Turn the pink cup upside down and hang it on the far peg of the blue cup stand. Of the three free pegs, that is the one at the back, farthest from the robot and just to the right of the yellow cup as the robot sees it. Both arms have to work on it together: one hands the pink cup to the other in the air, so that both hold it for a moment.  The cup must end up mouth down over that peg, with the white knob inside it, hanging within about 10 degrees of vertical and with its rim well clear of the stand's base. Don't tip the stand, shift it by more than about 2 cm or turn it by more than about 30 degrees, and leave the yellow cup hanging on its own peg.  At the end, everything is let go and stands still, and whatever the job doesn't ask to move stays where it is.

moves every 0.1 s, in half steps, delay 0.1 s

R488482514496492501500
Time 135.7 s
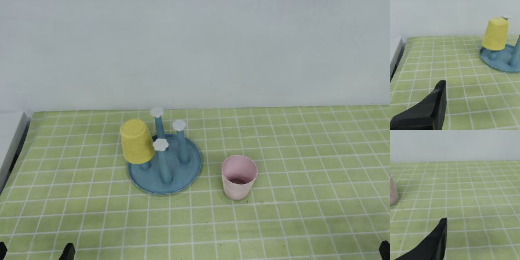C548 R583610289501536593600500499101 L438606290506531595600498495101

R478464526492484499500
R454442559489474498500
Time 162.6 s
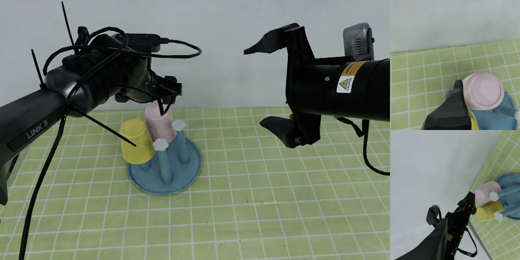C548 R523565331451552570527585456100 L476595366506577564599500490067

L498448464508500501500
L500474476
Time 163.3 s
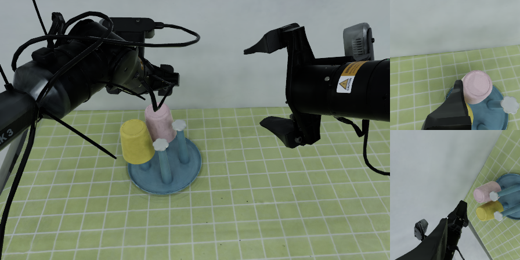C548 R523565331451552570527585456100 L475586361507573568600500490067

L501498496
L501498496
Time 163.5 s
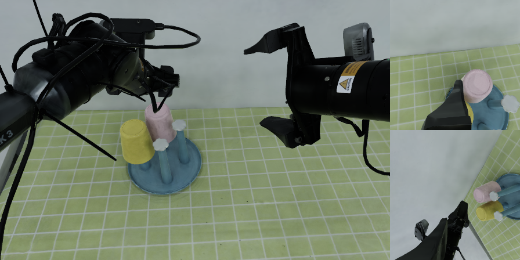C548 R523565331451552570527585456100 L475586361506573568599501490067

hold
hold
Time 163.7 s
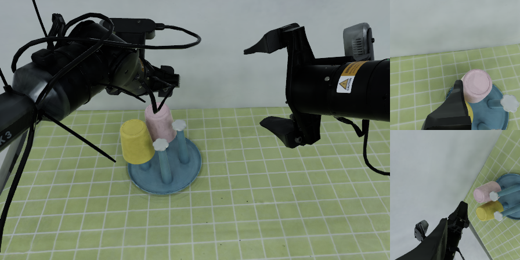C548 R523565331451552570527585456100 L475586361506573568599501490067

hold
hold
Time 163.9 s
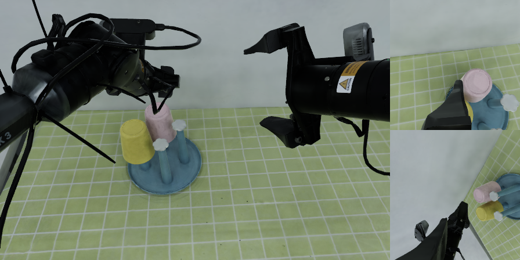C548 R523565331451552570527585455100 L475586361506573568599501490067

hold
hold
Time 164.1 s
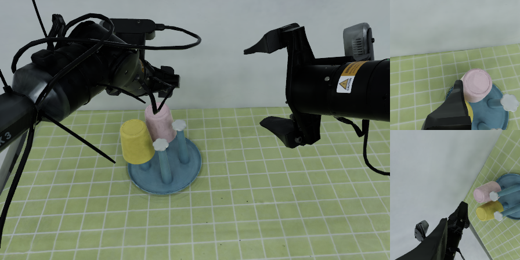C548 R523565331451552570527585455100 L475586361506573568599501490067

hold
hold
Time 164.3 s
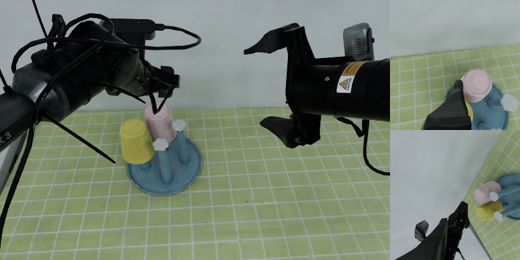C548 R523565331451552570527585455100 L475586361506573568599501490067

hold
hold
